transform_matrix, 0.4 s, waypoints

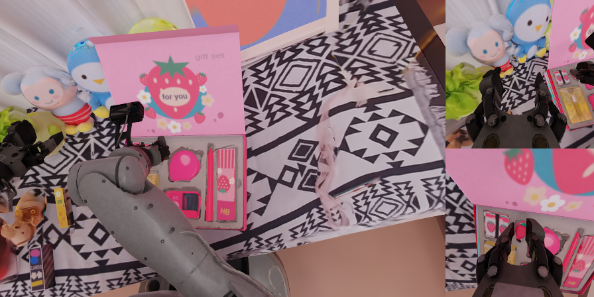R 378 78 71, 43 7 -90, 18 -98 1, 23. L 381 299 188, 79 -16 -59, -21 -98 0, 65. Camera 246 -201 705, 20 17 -96, 5 -99 -16
right matrix: 0.883 0.180 0.433 0.378 0.164 -0.984 0.074 0.078 0.440 0.006 -0.898 0.071; gripper: 0.023
left matrix: 0.573 -0.205 0.793 0.381 -0.123 -0.979 -0.164 0.299 0.810 -0.003 -0.586 0.188; gripper: 0.065

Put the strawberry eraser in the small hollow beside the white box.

right matrix: 0.889 0.180 0.421 0.376 0.165 -0.984 0.072 0.079 0.427 0.006 -0.904 0.069; gripper: 0.035
left matrix: 0.573 -0.205 0.794 0.381 -0.123 -0.979 -0.164 0.299 0.810 -0.004 -0.586 0.188; gripper: 0.066
